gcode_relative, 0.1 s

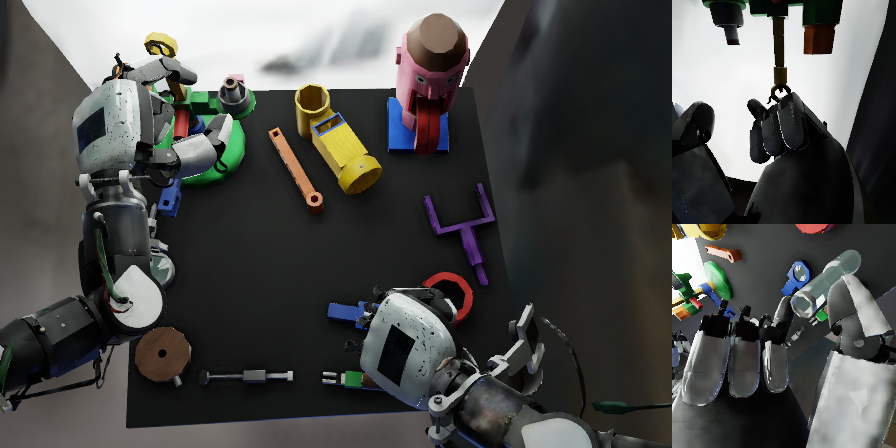R 308 -112 107, -2 -1 -100, -57 -82 2, 41, tips 42 99 62, 44 33 69, 24 70 -1, 38 69 -17, 50 68 -32. L 548 123 227, 60 -78 -18, 80 56 24, 42, tips 22 -101 77, 22 -31 79, 20 -72 15, 37 -71 4, 53 -69 -8. Camera 150 -3 854, 37 -2 -93, -3 -100 0

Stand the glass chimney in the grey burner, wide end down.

T1 G91 G1 X-0.5 Y0.3 Z-0.4 A0.2 B-0.1 C0.0 S0.0
T1 M100 (thumb) 0.9 -8.5 -2.0
T1 M100 (index) 0.3 8.0 -2.3
T2 G91 G1 X0.0 Y0.0 Z0.0 A0.0 B0.0 C0.0 S48.7
